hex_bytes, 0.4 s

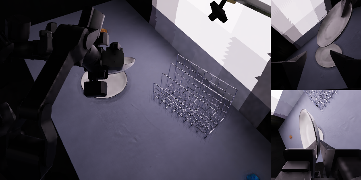R -96 590 556, 19 89 42, -1 43 -91, 5. L -209 613 662, 89 37 27, 6 49 -87, 66. Camera 791, 0 77 63, 100 0 0

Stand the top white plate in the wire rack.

83A82D77E8147F692DFFF8ED8868097DD8B58D03BE
